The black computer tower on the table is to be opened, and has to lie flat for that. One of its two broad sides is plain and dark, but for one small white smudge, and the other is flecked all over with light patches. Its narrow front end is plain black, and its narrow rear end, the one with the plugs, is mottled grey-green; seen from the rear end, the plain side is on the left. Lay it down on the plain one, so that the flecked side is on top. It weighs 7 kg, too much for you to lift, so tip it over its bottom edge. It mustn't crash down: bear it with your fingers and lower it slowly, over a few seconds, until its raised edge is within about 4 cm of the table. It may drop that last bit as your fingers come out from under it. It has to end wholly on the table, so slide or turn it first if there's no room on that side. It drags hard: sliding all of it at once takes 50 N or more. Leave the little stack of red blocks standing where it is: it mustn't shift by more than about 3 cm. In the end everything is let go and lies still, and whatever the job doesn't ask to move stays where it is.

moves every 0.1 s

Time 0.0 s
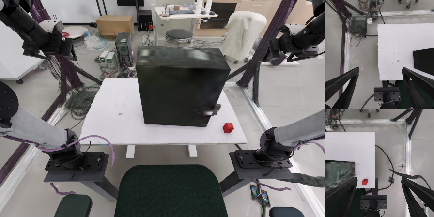C548 R610566375502589545600497503090 L408570371499588548600501501090

R492500509502494504460 L515498497505502499460
R484500518505488509460 L529496494510503498460
R484500518505489509460 L527494494510502498460
R480498522507485510460 L528491494513501497460
R476496524509482511460 L529493496515500496460
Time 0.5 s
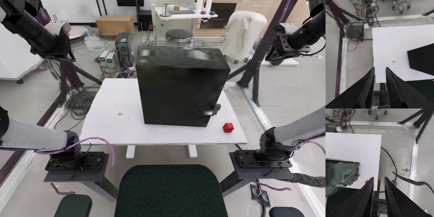C548 R606567379492588547599503511021 L416569369503584555600499496022

R473495526510478512479 L537501495516502495477
R471495527511476512500 L539500495518501495500
R470494524511475512500 L535501498520499495500
R469492522512474512500 L533504501521498494500
R469492520513474512500 L530505503521497494500
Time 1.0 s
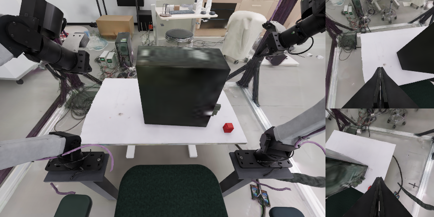C548 R597567388466581548591515539000 L436576363514572568599496484000

R469491518513473512500 L528504505522496494500
R470491516514473512500 L527501505523496494500
R470492513513473513500 L525499504523495493500
R470491511514473513500 L523495502523495493500
R471491509515474514500 L522493501523495492500
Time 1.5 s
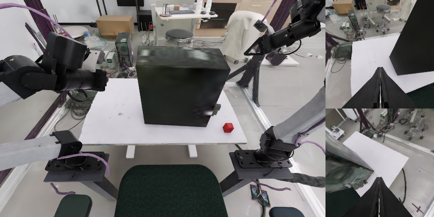C548 R588568393442569543573520565000 L450583360522555581597496476000

R472490508515474514500 L520490498523495491500
R473491506515475515500 L519490495522496491500
R473492505515475516500 L518486491522497490500
R472491503516475517500 L517484489521498489500
R470490502516476518500 L517482485520499489500
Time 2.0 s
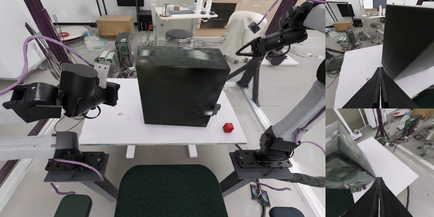C548 R582570396424556534552519583000 L461585354531536588595497468000

R468491501515476518500 L517481483518499489500
R464491499514476519500 L519478481517501489500
R462491499514476519500 L520476480516501490500
R459490497513477518500 L523476485514501493500
R460490495512479517500 L524477490512500496500
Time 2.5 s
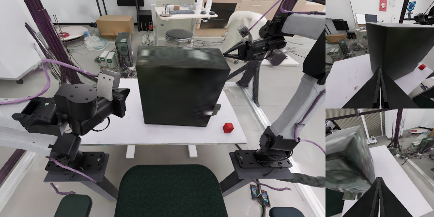C548 R568572398408537515520511597000 L474580344544515588590496456000

R466489494509484515500 L520481496509499497500
R472489494507487513500 L516484501507498498500
R477489495505490511500 L513485504505498498500
R479490495503491510500 L511488505504499498500
R481491495501493509500 L510487505503499498500
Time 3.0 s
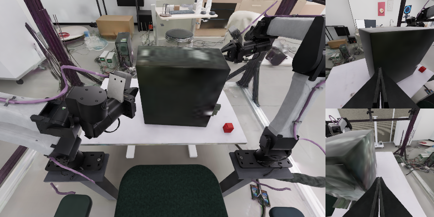C548 R559573396404528503504502600000 L481578344544510589590501456000

R484492495500494508500 L508486505503499497500
R486491496500495507500 L509487504503500498500
R487492497500495507500 L509486504502500498500
R487492497499496507500 L509486504502500498500
R487493497498496507500 L509485504502500497500
